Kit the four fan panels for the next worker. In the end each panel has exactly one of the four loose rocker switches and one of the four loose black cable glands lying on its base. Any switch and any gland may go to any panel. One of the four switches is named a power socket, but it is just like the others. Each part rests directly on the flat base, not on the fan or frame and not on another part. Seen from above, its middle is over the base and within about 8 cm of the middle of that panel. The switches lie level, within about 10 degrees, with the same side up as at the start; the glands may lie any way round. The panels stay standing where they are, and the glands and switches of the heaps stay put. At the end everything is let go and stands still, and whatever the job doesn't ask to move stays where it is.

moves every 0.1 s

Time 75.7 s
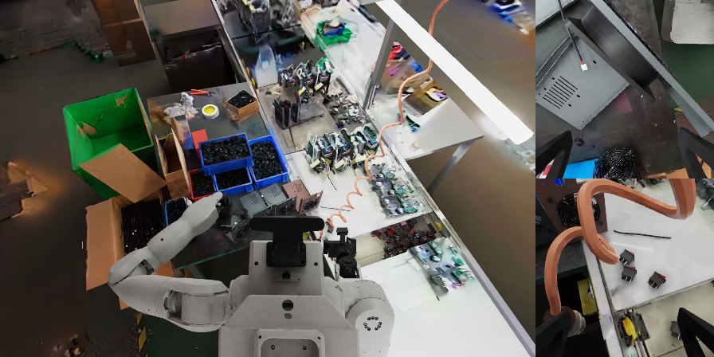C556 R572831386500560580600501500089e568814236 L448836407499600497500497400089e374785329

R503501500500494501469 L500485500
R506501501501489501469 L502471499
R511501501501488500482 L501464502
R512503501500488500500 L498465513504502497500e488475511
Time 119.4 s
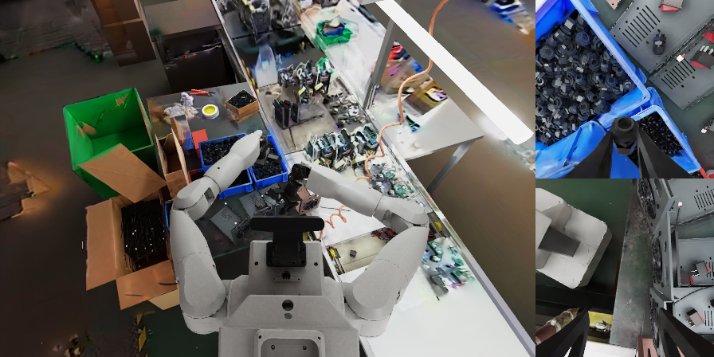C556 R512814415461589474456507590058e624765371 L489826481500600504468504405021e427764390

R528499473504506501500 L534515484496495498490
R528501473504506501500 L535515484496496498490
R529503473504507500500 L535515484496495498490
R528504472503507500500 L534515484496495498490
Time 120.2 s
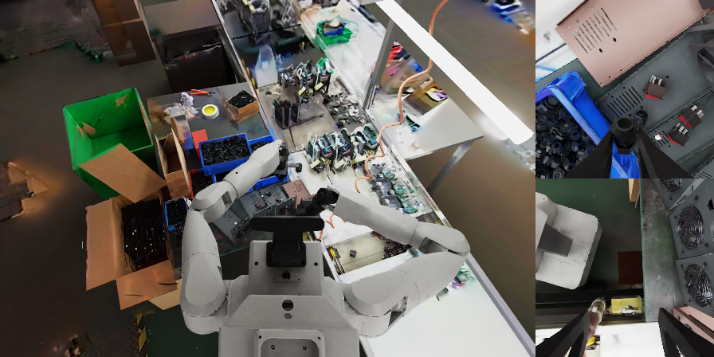C556 R532813396456589494473494596058e649763344 L515837470506600494482495402021e443771391

R530512473503507499500 L534513486496495498490
R530512474503507499500 L534514485496495498490
R531513475503508499500 L534517483496495498490
R532513476503508499500 L534518483496494498490
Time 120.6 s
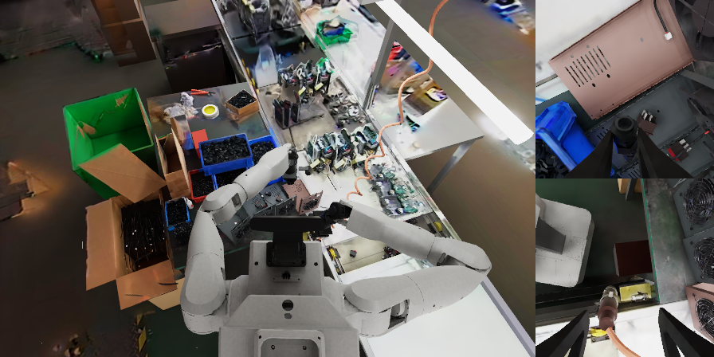C556 R543817388456590503483488598058e658759329 L527842466509599490490491401021e452774390

R532513477502507498500 L533518484496494498490
R532515479502507498500 L530521485497495499490
R532516481502508498500 L528524485498495499490
R531517481502508498500 L526525485498494500490
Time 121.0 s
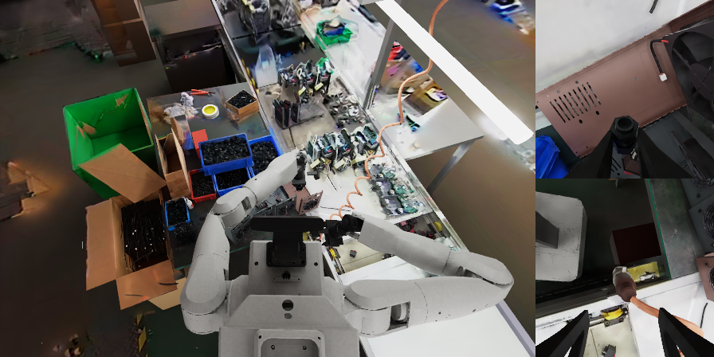C556 R555822382459590513494483598058e664751314 L538850461512599487498488401021e461778388

R532518484501507497500 L516525489498497500490
R532521485500507497500 L508524494
R530521488501507497500 L503521498
R530523490500507496500 L499518499
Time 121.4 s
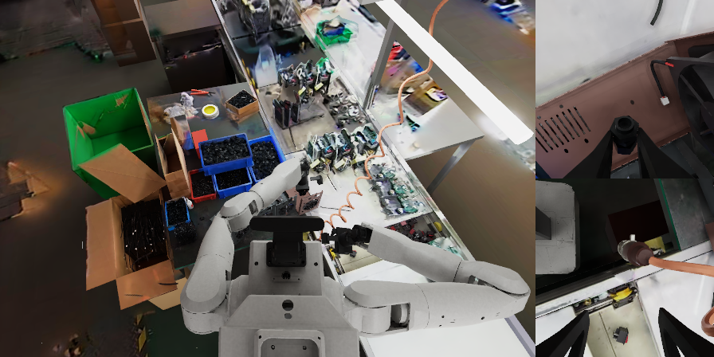C556 R567829378464592518502481598058e667745305 L541858460512598486499487401021e467781385

R530525493498507496500 L500515498
R530525497499508496500 L501513498
R529526499498508496500 L503510498
R528527499497507496500 L504506498
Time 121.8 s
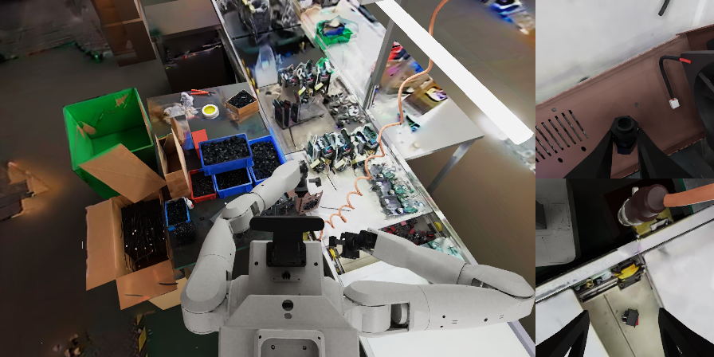C556 R576837377470593520510483598058e668743301 L540862460511598486500486401021e469782384

R527527502497507496500 L503505499
R525528504496507495500 L502504499
R523530504495507495500 L501504499
R520530506496507496500 L501504498
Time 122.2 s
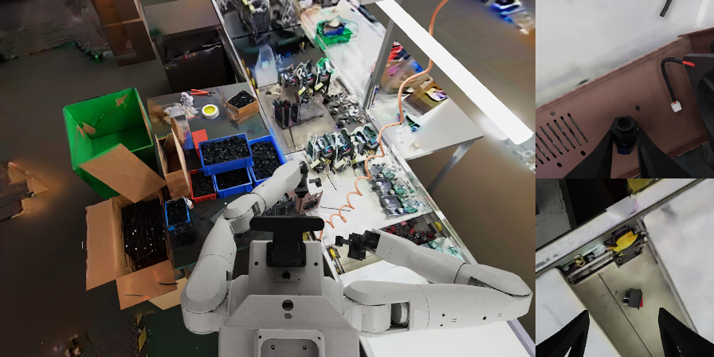C556 R588848379479596518519486597058e668745302 L540863460511598486499486401021e470782384

R518531506495507496500 L501503499500500499517
R519532507493508495500 L502502499500500499517
R517532508493508495500 L501502499500500500515
R513532509492509494500e491530512 L501502499
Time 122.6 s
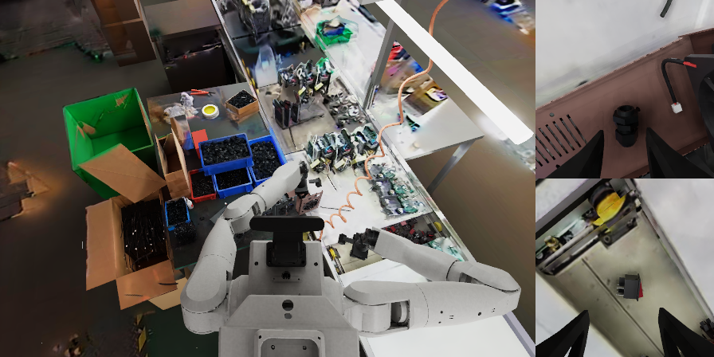C556 R597861383488599511531493595058e665752307 L540864460512598486500486401036e470783384

R513534507490510494500e488533514 L501501499
R509532503491509495500e489529513
R502520500496504497500 L501491499
R495506497 L500481500
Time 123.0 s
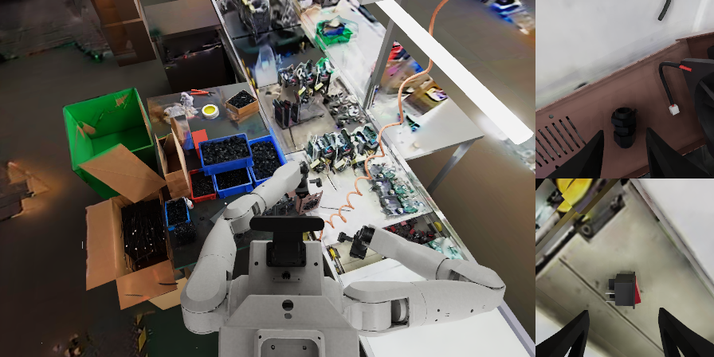C556 R600869385495600504539499592058e662760311 L542862459512598486499486401036e469782384

L500471500
L497467504
L485474508498504496509
L476482509494510492509
